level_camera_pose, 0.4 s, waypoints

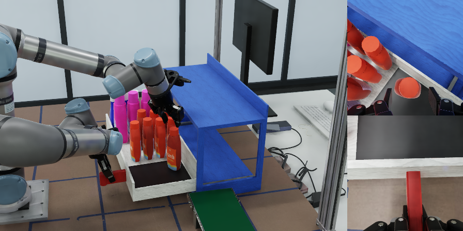R -224 939 1443, 30 95 8, 27 0 -96, 18. L -6 756 1524, 26 90 34, 79 0 -61, 54. Camera 1005, 0 43 90, 100 0 0
R444735611530595508527500404018 L498689631526590534579500439054

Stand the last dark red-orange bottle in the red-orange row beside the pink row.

R444734611531595509527500404000 L500697633526590534579500439014
